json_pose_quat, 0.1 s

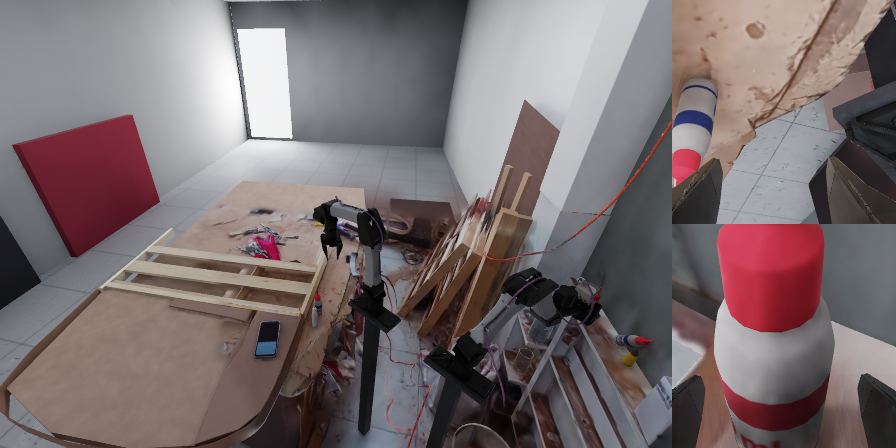R 538 -439 159, 88 -47 -2, -47 -88 1, 67. L -13 467 201, -1 -2 -100, 82 -58 0, 44. Camera -801 -405 1064, 59 63 -50, 73 -68 0
{"right": {"position": [0.538, -0.439, 0.159], "rotation": [0.173, 0.693, -0.172, 0.679], "gripper": 0.067}, "left": {"position": [-0.013, 0.467, 0.201], "rotation": [0.006, 0.887, 0.461, -0.006], "gripper": 0.044}}

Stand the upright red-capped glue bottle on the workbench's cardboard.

{"right": {"position": [0.539, -0.439, 0.159], "rotation": [0.172, 0.691, -0.172, 0.681], "gripper": 0.025}, "left": {"position": [-0.013, 0.468, 0.200], "rotation": [0.006, 0.887, 0.461, -0.005]}}
